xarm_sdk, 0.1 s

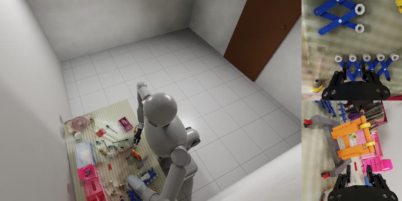R 174 -188 120, 63 75 -19, 40 -10 91, 33. L 319 168 52, -4 -1 -100, -19 98 0, 28. Camera 327 463 1615, -26 -56 -79, -90 43 0
right.set_servo_cartesian([173.6, -187.6, 119.6, 101.8, -21.3, 135.4])
right.set_gripper_position(409)
left.set_servo_cartesian([318.5, 168.0, 51.6, 180.0, -2.1, -169.2])
left.set_gripper_position(343)

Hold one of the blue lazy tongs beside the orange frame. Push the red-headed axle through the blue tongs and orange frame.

right.set_servo_cartesian([161.2, -215.0, 109.7, 108.1, -28.3, 129.8])
right.set_gripper_position(421)
left.set_servo_cartesian([318.7, 167.8, 51.6, 179.9, -2.1, -169.2])
